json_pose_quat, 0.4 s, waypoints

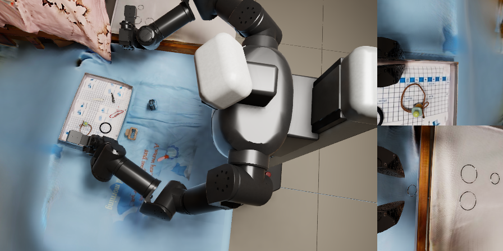R 487 -397 131, 3 -40 -91, -100 -7 0, 42. L 634 124 94, 64 -5 -76, -7 -100 1, 3. Camera 137 279 1263, 4 -26 -96, -99 -16 0
{"right": {"position": [0.487, -0.397, 0.131], "rotation": [0.141, 0.714, -0.669, 0.151], "gripper": 0.042}, "left": {"position": [0.634, 0.124, 0.094], "rotation": [0.015, 0.939, -0.030, 0.343], "gripper": 0.003}}

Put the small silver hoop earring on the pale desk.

{"right": {"position": [0.485, -0.396, 0.129], "rotation": [0.146, 0.702, -0.681, 0.150], "gripper": 0.044}, "left": {"position": [0.634, 0.122, 0.088], "rotation": [0.007, 0.939, -0.035, 0.342], "gripper": 0.000}}
